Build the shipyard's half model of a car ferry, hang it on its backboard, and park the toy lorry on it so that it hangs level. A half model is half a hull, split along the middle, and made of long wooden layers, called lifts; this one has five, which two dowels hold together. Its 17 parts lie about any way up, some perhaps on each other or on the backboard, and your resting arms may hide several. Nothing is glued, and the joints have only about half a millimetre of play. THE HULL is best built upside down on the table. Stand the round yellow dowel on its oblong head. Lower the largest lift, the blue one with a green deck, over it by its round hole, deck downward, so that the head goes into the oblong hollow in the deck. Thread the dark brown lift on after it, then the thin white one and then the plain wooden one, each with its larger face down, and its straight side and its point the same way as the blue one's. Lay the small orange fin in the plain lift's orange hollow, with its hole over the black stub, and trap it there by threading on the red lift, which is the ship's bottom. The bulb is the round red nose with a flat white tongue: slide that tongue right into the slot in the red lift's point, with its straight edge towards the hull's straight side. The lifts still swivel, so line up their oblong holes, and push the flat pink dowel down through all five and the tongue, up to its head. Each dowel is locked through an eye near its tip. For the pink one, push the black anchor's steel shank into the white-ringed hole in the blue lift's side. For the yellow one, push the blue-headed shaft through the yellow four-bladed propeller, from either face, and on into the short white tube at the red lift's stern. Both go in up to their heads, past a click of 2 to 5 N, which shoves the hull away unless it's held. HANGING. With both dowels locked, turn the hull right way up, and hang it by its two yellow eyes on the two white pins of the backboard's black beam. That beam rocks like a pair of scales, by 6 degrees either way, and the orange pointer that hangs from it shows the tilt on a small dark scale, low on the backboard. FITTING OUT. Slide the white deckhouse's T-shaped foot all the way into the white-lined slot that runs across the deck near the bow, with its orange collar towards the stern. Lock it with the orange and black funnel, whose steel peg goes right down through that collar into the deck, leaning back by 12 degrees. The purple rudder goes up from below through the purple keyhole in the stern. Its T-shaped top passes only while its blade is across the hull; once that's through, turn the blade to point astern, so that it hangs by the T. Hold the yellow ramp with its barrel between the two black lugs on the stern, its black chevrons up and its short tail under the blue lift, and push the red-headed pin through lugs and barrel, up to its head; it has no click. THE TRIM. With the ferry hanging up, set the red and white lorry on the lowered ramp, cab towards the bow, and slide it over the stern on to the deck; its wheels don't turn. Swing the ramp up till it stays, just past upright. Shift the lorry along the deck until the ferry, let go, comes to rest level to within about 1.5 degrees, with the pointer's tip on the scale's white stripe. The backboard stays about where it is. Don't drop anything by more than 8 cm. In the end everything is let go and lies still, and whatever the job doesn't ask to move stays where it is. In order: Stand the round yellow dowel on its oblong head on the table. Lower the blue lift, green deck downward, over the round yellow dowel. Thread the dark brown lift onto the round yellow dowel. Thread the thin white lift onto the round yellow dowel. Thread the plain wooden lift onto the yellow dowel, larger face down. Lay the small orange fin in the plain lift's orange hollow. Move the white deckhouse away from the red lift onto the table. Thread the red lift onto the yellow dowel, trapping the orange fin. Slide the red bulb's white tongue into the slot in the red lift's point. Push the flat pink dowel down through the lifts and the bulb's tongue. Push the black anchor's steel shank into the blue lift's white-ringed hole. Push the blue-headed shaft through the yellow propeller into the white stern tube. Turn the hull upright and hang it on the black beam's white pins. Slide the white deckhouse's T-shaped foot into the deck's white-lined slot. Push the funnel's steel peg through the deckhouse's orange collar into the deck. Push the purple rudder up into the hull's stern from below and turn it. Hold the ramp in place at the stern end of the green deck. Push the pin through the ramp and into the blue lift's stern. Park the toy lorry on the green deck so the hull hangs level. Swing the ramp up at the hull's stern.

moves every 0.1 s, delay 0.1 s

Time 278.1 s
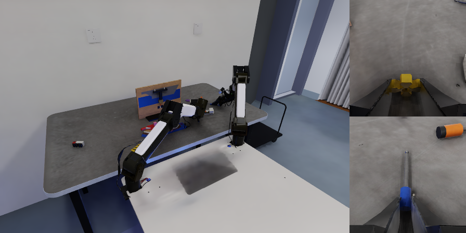C530 R575664587427556539547500588010 L538662548494550586600500507027

R500499500500500501491 L500499499500500500473
hold
hold
hold
hold
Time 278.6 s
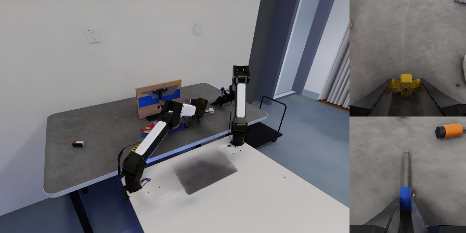C530 R575664587427556539547500588010 L538662547494550586600500507027

R499490495500498500491 L497489497499501498490
R498480491500496500491 L493477494498501497490
R486481483500491499491 L482477496495503493490
R476488477500487498491 L472486498492504490490
R474496475499486498491 L471497499491504490490
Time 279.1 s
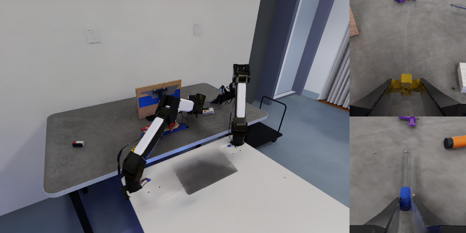C530 R571659582424557532539500592010 L534654545502555583600492502027

R474498473499485498491 L471500496490503490490
R474497472500485498491 L475498491490504489490
R477496475500486499491 L479497490491504489490
R477495473500486500491 L477496488491504488490
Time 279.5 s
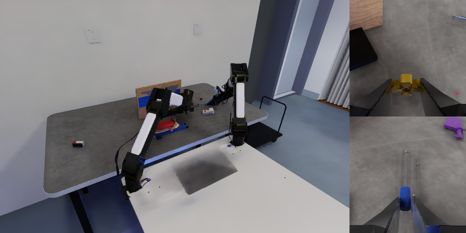C530 R561658572421559516521501598010 L522653543513564576598479501027

R477494470500485500491 L476496484491504488490
R479494473500486500491 L479496484492503489490
R478493471500485501491 L480494481492504489490
R479492468500485501491 L481494476492506488490
